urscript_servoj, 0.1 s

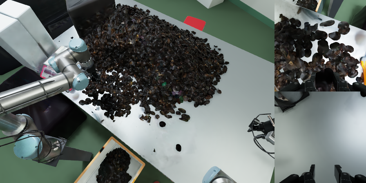R joints 62 -114 123 -99 -90 5, 342 -586 239, 0 0 -100, 55 84 0, 42. L joints 56 -86 107 -111 -90 -31, 486 384 195, 0 0 -100, 5 100 0, 38. Camera 58 -15 1018, 44 10 -89, 23 -97 0
servoj([1.0827, -1.9836, 2.1464, -1.7331, -1.5706, 0.0930]) # right
rq_move(132) # right
servoj([0.9719, -1.4957, 1.8646, -1.9399, -1.5734, -0.5422]) # left
rq_move(144) # left

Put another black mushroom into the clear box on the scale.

rq_move(133) # right
servoj([1.1942, -1.4883, 1.8493, -1.9306, -1.5737, -0.2973]) # left
rq_move(145) # left
